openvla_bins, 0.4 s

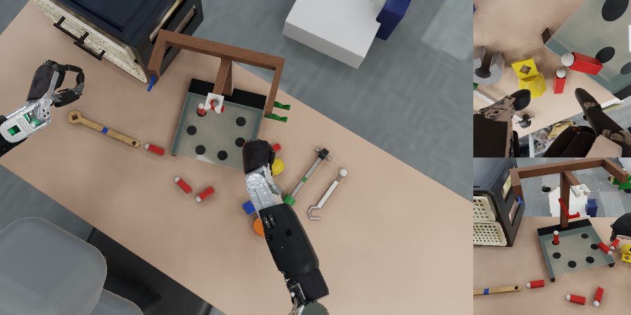R 63 8 1058, 27 -13 95, -48 -88 1, 51, tips 23 10 163, 10 71 151, -2 34 79, -16 33 80, -26 24 71. L -384 -213 1072, 45 -53 72, -27 -85 -45, 0, tips -24 39 155, -10 47 144, 2 34 81, 17 32 80, 27 23 72. Camera 1097, 1 -23 -97

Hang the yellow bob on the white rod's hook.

141 141 133 128 173 98 140 128 128 128 128 128 128 128 128 128 128 128 128 128 128 128 128 128 128 128 128 128 0 128 128 128 128 128 128 128 128 128 128 128 128 128 128 128
